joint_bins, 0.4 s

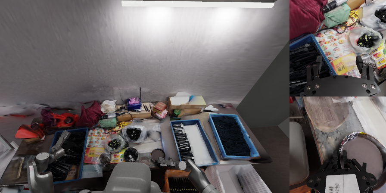R joints -1 65 -32 -108 16 1 36, 337 -152 22, 29 72 -62, 95 -16 26, 11. L joints 24 43 -56 -119 -17 58 -68, 360 436 258, 78 -30 -56, -35 -93 0, 70. Camera -89 -31 1218, 70 1 -71, 5 -100 4

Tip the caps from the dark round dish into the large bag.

124 141 135 116 139 132 127 99 128 128 128 128 128 128 128 255
